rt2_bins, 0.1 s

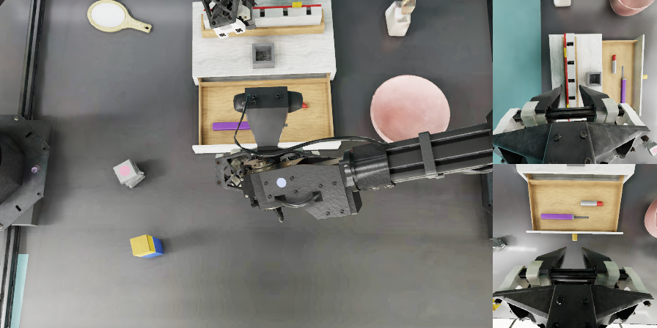R 16 -11 74, 37 2 -93, 5 -100 0, 31. L 280 22 86, 2 -42 -91, -100 -4 0, 39. Camera -164 -9 804, 23 4 -97, 3 -100 -4

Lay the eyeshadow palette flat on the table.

0 128 128 128 128 128 128 133 128 128 128 128 128 128 108
